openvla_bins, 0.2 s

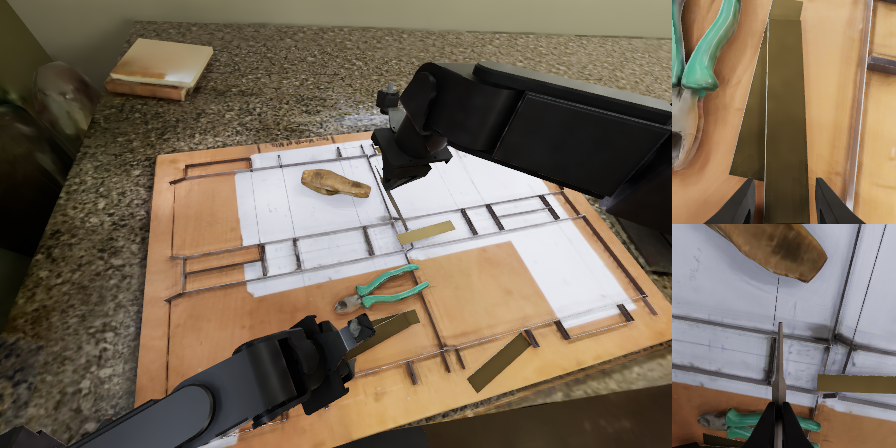R 87 -66 469, -22 49 84, 92 -18 35, 4. L 12 193 437, 53 19 83, 44 77 -46, 33. Camera 506, 8 -51 -86

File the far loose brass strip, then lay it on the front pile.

128 128 128 128 128 128 0 128 126 127 129 128 128 87
